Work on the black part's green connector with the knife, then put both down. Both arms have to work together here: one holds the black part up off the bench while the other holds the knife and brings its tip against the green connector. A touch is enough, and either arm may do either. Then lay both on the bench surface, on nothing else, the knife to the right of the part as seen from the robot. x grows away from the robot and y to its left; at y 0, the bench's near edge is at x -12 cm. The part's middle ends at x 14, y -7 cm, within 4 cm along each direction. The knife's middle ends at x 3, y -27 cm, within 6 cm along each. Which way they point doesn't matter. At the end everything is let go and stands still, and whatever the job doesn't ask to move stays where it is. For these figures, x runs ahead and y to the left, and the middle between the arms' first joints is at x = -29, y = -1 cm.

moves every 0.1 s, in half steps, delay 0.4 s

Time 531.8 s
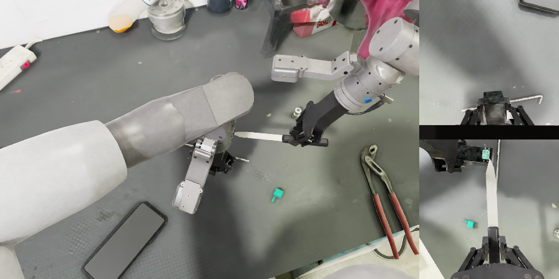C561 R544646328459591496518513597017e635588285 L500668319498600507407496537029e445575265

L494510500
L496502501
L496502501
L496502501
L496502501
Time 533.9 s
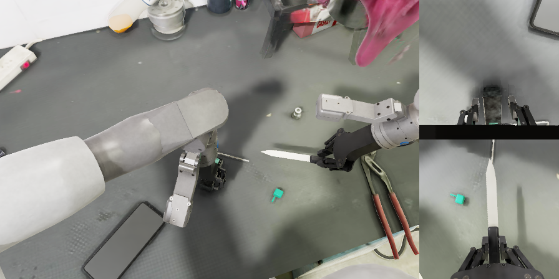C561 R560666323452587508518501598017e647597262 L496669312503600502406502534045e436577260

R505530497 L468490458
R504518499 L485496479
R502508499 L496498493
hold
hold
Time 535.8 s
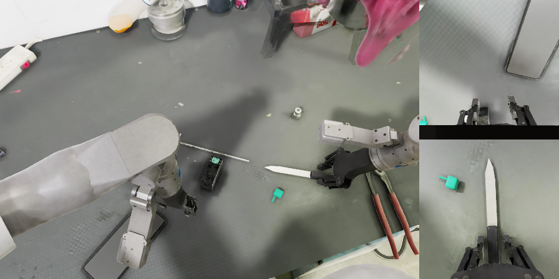C561 R563677320451587508518501598030e648598259 L484662297505600501406504534045e422570246

R483404574
R482420570
R484432562
R489448547
R491458537
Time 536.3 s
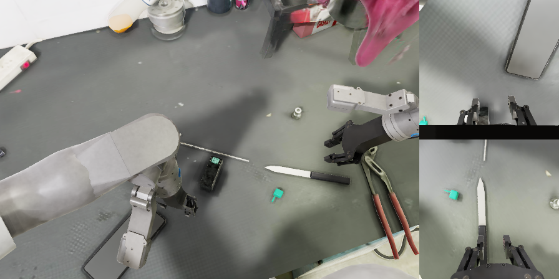C561 R562655330451587508518501598030e647597264 L484662297505600501406504534045e422570246

R496478522
R499490510
R499496504
R499496504
R499496502
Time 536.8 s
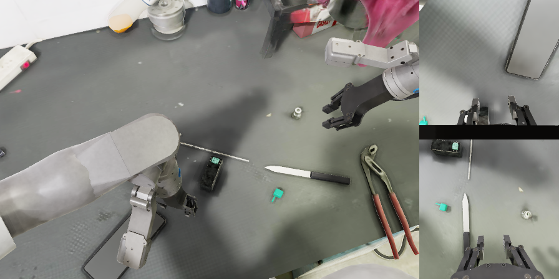C561 R559644340451587508518500598030e643593273 L484662297505600501406504534045e422570246

R499496502
R499496502
hold
hold
hold
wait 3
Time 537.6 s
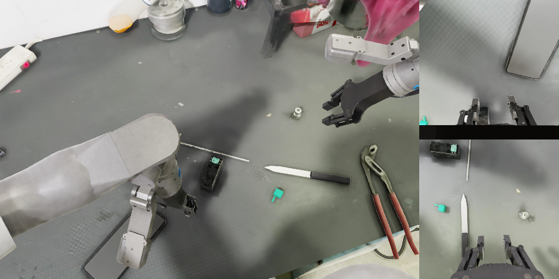C561 R559644341451587509518500598030e642593274 L484662297505600501406504534045e422570246

hold
hold
hold
hold
hold
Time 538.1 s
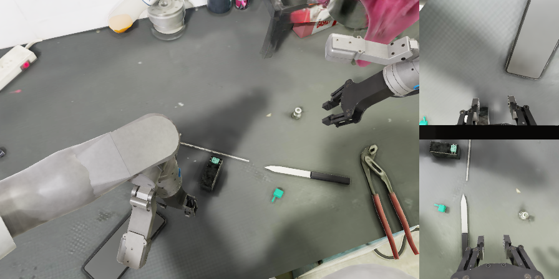C561 R559643341451587509518500598030e642593274 L484662297505600501406504534045e422570246

hold
hold
hold
hold
hold
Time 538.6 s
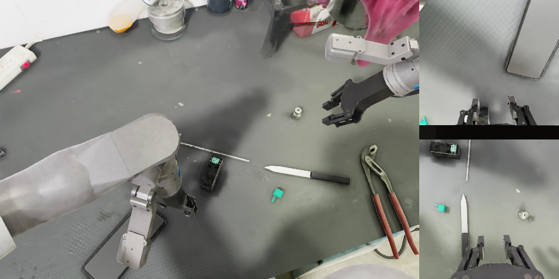C561 R559643341451587509518500598030e642593274 L484662297505600501406504534045e422570246

done
